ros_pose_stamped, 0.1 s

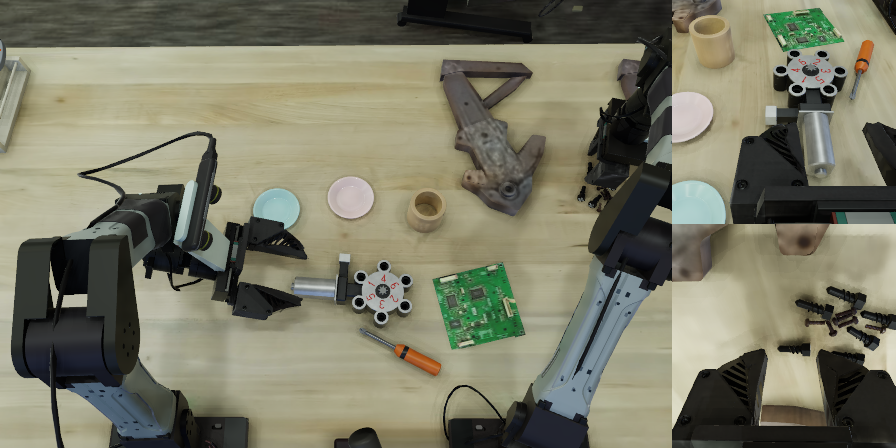R 453 -424 16, 1 1 -100, -97 24 0, 44. L 232 78 87, -8 -95 -31, -100 9 1, 58. Camera -14 7 893, 38 1 -93, 1 -100 -1
right_pose: {position: {x: 0.4529, y: -0.4239, z: 0.0161}, orientation: {x: -0.616, y: 0.788, z: 0.000, w: 0.004}}
right_gripper: {position: 0.0438}
left_pose: {position: {x: 0.2316, y: 0.0779, z: 0.0868}, orientation: {x: 0.549, y: -0.594, z: 0.394, w: 0.436}}
left_gripper: {position: 0.0580}

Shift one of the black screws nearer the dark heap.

right_pose: {position: {x: 0.4525, y: -0.4247, z: 0.0063}, orientation: {x: -0.609, y: 0.793, z: 0.005, w: 0.001}}
right_gripper: {position: 0.0443}
left_pose: {position: {x: 0.2316, y: 0.0779, z: 0.0870}, orientation: {x: 0.550, y: -0.594, z: 0.394, w: 0.436}}
left_gripper: {position: 0.0583}
